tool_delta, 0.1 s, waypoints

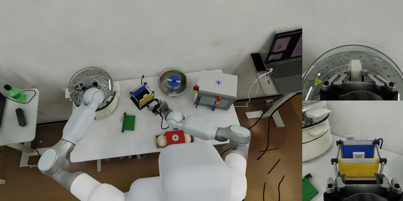R -32 1296 612, -48 57 67, 81 -1 59, 65. L -425 1122 675, -38 62 68, 88 2 48, 22. Camera 1409, -2 90 43, 100 2 0

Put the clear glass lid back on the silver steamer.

R501500500500500500501 L491500507500493500478
